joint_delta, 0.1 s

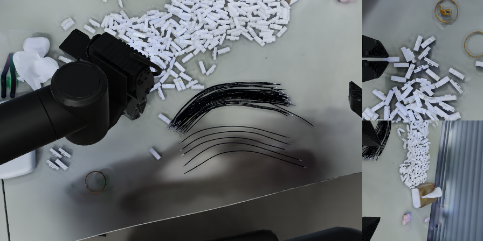R joints 25 -12 -32 -155 -3 71 41, 375 -338 213, 79 19 -58, 25 -97 2, 108. L joints -65 32 -92 -98 159 -24 75, 423 84 35, 0 0 -100, 72 -69 0, 7. Camera 151 29 842, 28 -4 -96, -15 -99 0

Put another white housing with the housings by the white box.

L498500502500501500501496
